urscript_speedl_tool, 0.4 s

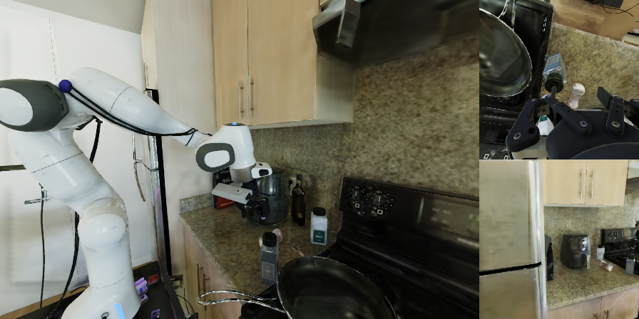R 43 300 578, 17 97 18, -74 1 67, 79. Camera 530, 0 14 99, 100 2 0

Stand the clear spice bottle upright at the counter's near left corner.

speedl(in_tool([-0.006, -0.050, 0.022, -0.02, -0.04, -0.07]), a=5)
rq_move(29)
